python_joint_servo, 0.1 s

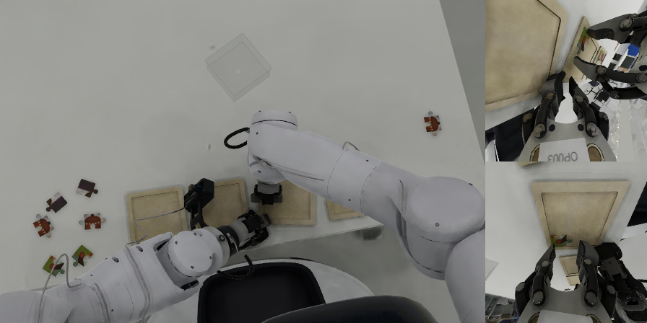R joints -36 -87 -6 -42 144 27 -57, 414 -39 19, -5 1 -100, -98 19 5, 42. L joints 45 -67 18 -71 -54 1 2, 348 -20 16, 30 -65 -70, 29 -64 71, 6. Camera 131 59 1392, 24 -4 -97, -18 -98 0
right.servo_j([-0.620, -1.522, -0.100, -0.732, 2.515, 0.475, -0.994])
right.gripper.move(0.042)
left.servo_j([0.787, -1.173, 0.309, -1.232, -0.935, 0.017, 0.043])
left.gripper.move(0.006)

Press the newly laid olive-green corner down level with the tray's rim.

right.servo_j([-0.608, -1.517, -0.095, -0.738, 2.521, 0.479, -1.003])
left.servo_j([0.788, -1.173, 0.311, -1.233, -0.937, 0.023, 0.043])
left.gripper.move(0.008)
